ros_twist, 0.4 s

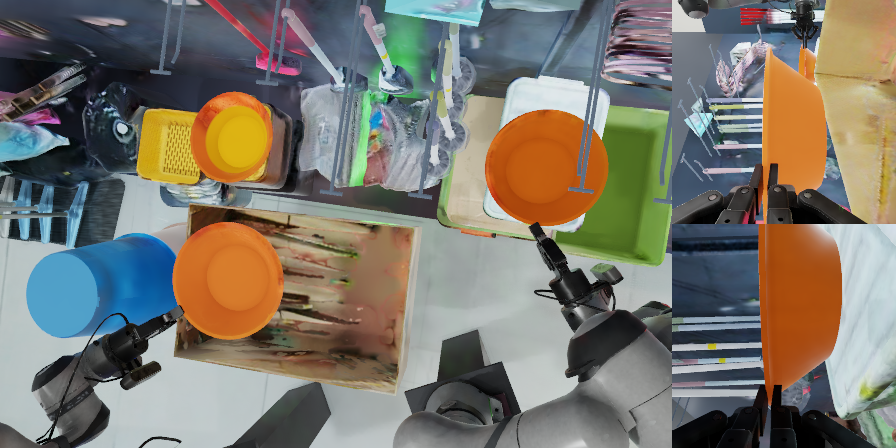R 320 -602 726, 99 16 -2, -3 3 -100, 8. L 420 185 879, 19 -98 -4, 1 4 -100, 8. Camera 391 -448 1999, 7 20 -98, -34 -91 -21

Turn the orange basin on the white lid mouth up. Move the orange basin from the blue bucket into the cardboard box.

right_twist: {linear: {x: 0.000, y: 0.000, z: 0.001}, angular: {x: 0.00, y: 0.00, z: 0.00}}
right_gripper: {position: 0.000}
left_twist: {linear: {x: 0.000, y: 0.001, z: 0.001}, angular: {x: 0.00, y: 0.00, z: 0.01}}
left_gripper: {position: 0.000}
